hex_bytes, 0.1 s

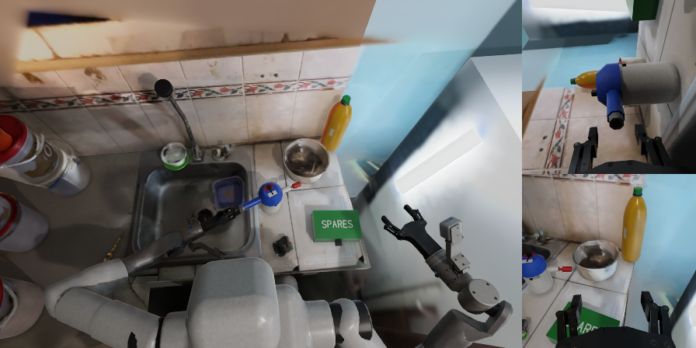R 380 757 245, -40 28 88, 91 -1 42, 72. L -108 957 326, 88 0 48, 0 100 0, 46. Camera 1238, -2 89 45, 100 2 0

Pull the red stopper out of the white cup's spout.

8008008008008008000007FF80383C8008008005A9
